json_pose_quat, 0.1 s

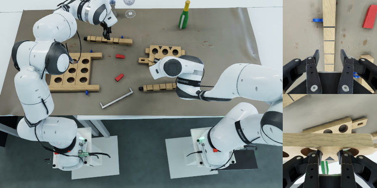R 376 -135 151, 54 -2 -84, 30 94 17, 33. L 639 198 70, 0 0 -100, -99 11 0, 52. Camera -228 -16 1160, 39 1 -92, -1 -100 -2
{"right": {"position": [0.376, -0.135, 0.151], "rotation": [0.282, 0.170, 0.943, 0.040], "gripper": 0.033}, "left": {"position": [0.639, 0.198, 0.070], "rotation": [0.000, 0.667, -0.745, 0.001], "gripper": 0.052}}

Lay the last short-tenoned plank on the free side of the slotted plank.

{"right": {"position": [0.386, -0.113, 0.072], "rotation": [0.298, 0.058, 0.953, -0.008], "gripper": 0.000}}
